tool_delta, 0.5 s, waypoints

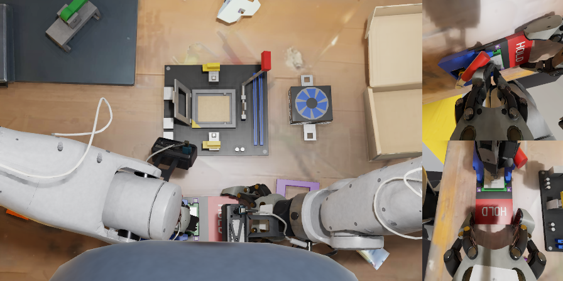R 30 1017 24, -77 64 -1, -2 -1 100, 88. L -53 981 20, 16 98 -6, 96 -17 -23, 0. Camera 1036, 0 99 16, 100 0 0

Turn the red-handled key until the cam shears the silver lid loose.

R500497500501500500460 L538468494502502500500
